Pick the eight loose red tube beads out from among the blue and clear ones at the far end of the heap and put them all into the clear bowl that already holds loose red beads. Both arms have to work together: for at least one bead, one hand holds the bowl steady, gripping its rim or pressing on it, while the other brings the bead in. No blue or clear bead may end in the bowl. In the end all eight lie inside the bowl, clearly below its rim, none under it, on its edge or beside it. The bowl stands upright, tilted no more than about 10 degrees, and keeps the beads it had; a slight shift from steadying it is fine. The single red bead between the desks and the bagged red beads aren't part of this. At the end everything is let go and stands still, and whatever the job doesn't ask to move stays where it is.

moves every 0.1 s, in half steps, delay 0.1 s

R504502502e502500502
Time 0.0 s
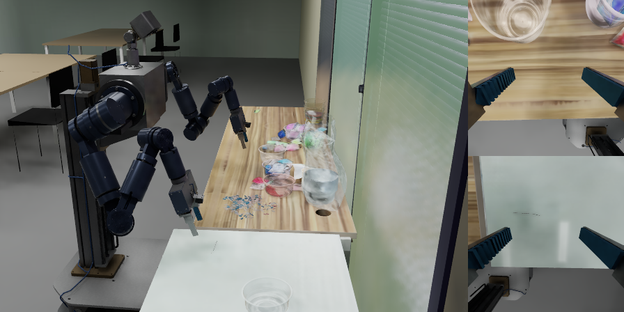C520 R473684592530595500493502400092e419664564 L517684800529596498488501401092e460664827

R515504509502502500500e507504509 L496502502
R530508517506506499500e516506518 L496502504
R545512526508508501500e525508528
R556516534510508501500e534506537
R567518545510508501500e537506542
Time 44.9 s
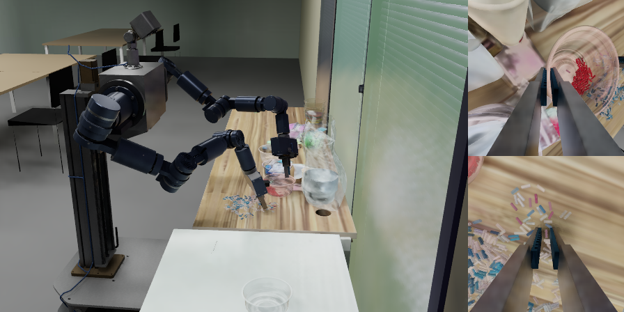C520 R533708678534594508525499403012e461641620 L561697727509589456442469425005e490632789

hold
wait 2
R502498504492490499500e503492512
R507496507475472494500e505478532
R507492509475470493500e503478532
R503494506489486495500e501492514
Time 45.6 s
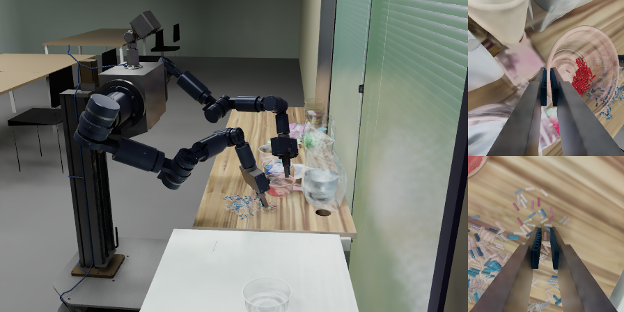C520 R534707678536593503537489408011e461639623 L561697727509589456442469425005e490632789

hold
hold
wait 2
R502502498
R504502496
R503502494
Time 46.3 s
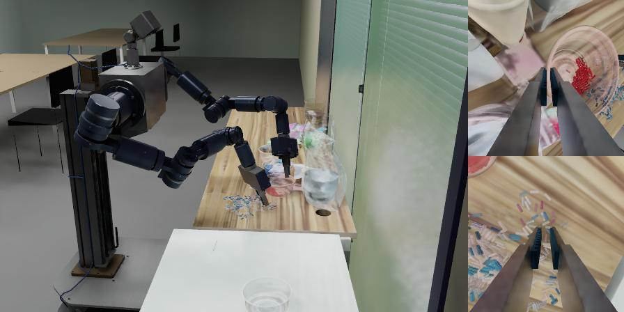C520 R534706679537593501540485410011e462638624 L561697727509589456442469425005e490632789

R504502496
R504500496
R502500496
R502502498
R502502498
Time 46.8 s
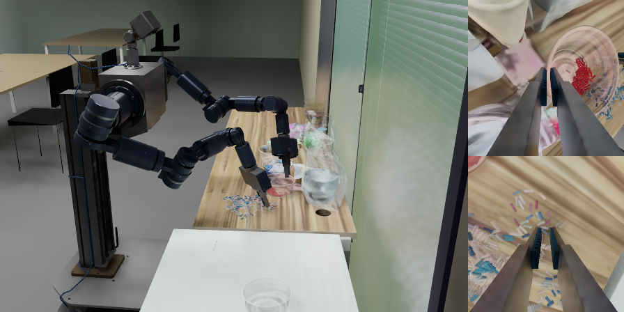C520 R535707677537593501540485410011e462638623 L561697727509589456442469425005e490632789

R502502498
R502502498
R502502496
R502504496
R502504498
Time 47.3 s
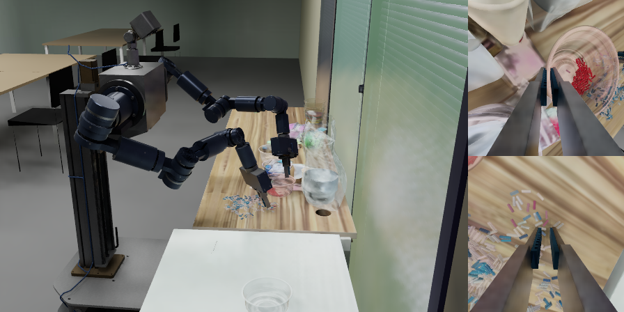C520 R536707676537593501540485410011e462638623 L561697727509589456442469425005e490632789

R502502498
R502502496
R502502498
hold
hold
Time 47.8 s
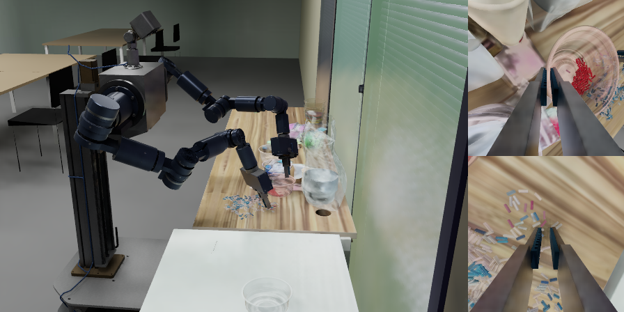C520 R536707676537593501540485410011e462638622 L561697727509589456442469425005e490632789

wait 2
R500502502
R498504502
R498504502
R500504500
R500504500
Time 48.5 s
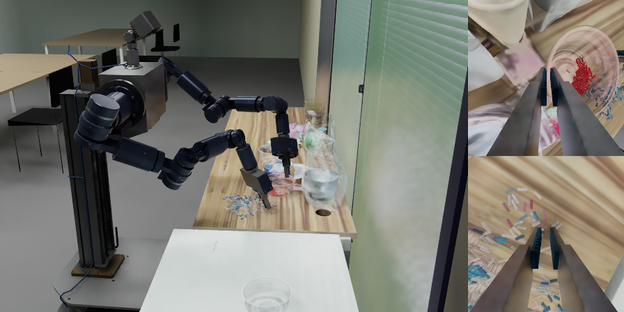C520 R536708676537593501540485410011e462639622 L561697727509589456442469425005e490632789

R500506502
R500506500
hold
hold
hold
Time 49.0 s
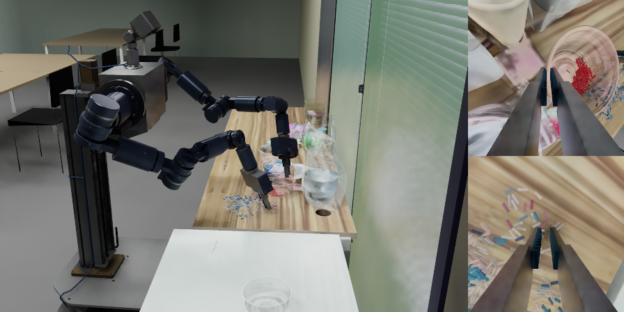C520 R536709676538593501540485410011e461638624 L561697727509589456442469425005e490632789

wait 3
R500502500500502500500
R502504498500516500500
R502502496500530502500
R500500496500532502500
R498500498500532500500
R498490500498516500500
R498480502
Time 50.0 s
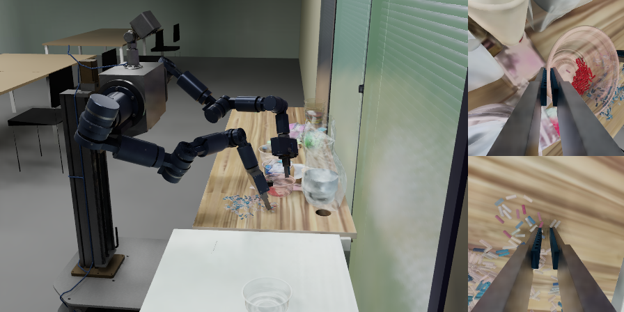C520 R536709675536593492516485402011e461636630 L561697727509589456442469425005e490632789

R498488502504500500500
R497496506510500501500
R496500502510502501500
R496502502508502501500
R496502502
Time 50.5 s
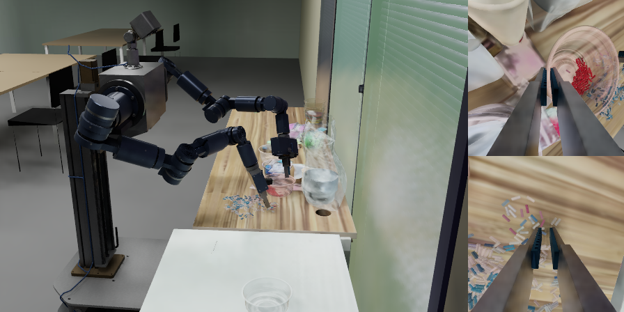C520 R536707676535593497515491402011e461637627 L561697727509589456442469425005e490632789

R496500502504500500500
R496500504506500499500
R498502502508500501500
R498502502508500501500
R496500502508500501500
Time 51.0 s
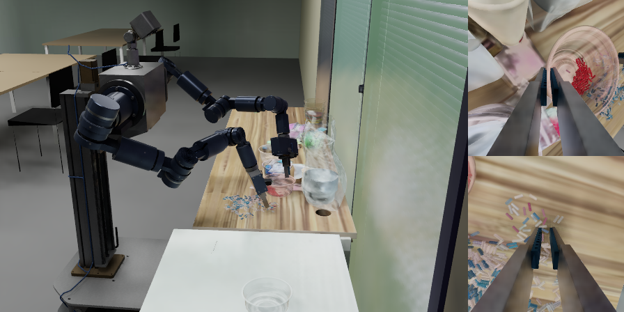C520 R535707677535594502516496401011e461639624 L561697727509589456442469425005e490632789

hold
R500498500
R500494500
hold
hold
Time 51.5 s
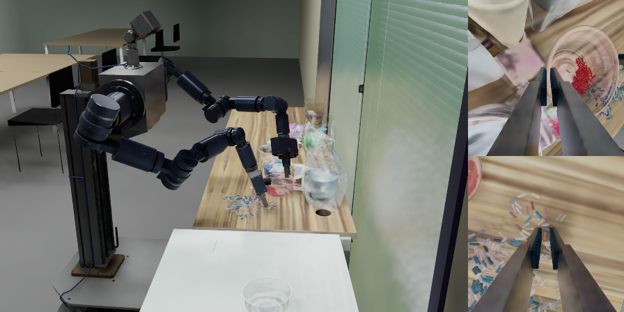C520 R534706677534594505516500401011e461640622 L561697727509589456442469425005e490632789

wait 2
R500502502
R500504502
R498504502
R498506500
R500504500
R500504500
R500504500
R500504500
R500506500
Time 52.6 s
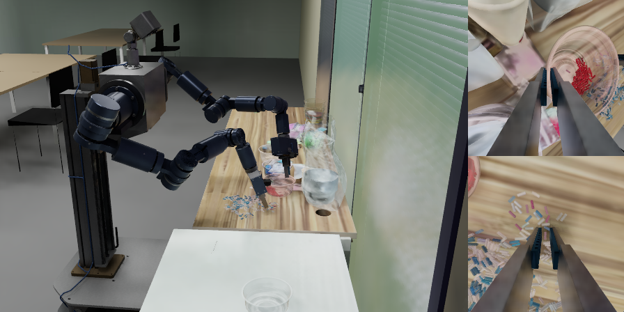C520 R534707677534594505516500401011e461640622 L561697727509589456442469425005e490632789

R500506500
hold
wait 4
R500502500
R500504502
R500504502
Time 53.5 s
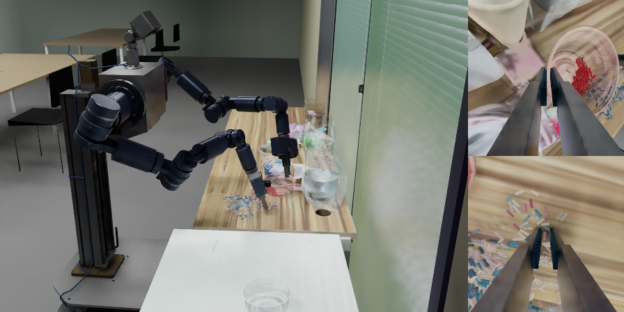C520 R534709677534594505516500401011e461641622 L561697727509589456442469425005e490632789

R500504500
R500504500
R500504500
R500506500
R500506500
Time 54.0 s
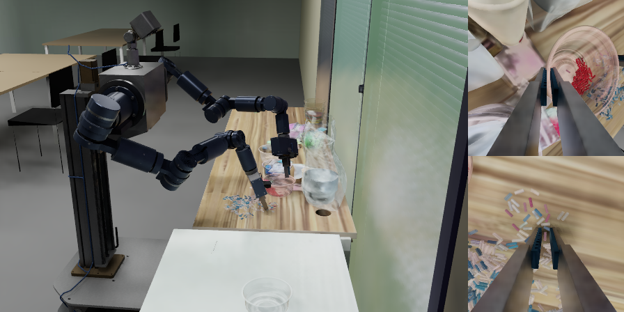C520 R534710677534594505515500401011e460641622 L561697727509589456442469425005e490632789

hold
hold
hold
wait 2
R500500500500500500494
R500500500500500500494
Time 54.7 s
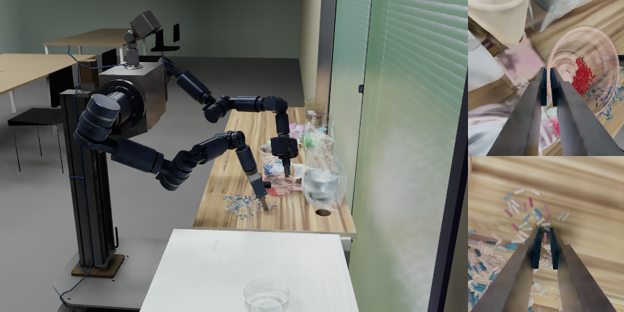C520 R534710678535594506516500401004e460641622 L561697727509589456442469425005e490632789

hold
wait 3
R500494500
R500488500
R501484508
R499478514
